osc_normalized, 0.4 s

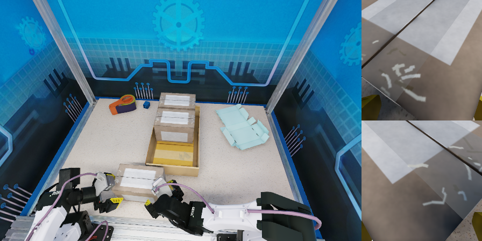R 145 32 83, 57 59 -57, 73 -68 3, 91. L 147 204 87, 40 -73 -55, -86 -50 4, 84. Camera -83 -67 818, 65 4 -76, 6 -100 0

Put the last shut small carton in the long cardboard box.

[0.001, -0.002, -0.005, 0.004, -0.001, 0.002, -0.96, -0.003, -0.003, -0.003, -0.005, -0.006, 0.008, -0.81]
